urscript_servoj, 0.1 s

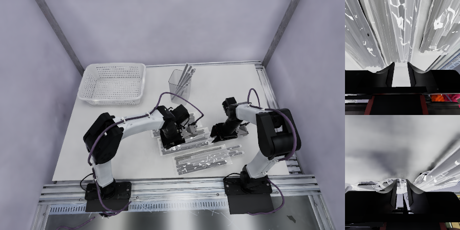R joints 9 94 47 -44 -14 88, 228 -189 21, -6 24 -97, -98 -20 1, 25. L joints -54 107 75 -51 4 25, 199 38 52, 1 -14 -99, -98 -20 2, 40. Camera -186 -9 937, 52 2 -85, -3 -100 -4
servoj([0.1629, 1.6383, 0.8141, -0.7765, -0.2503, 1.5362]) # right
rq_move(178) # right
servoj([-0.9380, 1.8656, 1.3021, -0.8954, 0.0669, 0.4335]) # left
rq_move(134) # left

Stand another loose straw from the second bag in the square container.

rq_move(255) # right
servoj([-0.9365, 1.8669, 1.2904, -0.8578, 0.0653, 0.4346]) # left
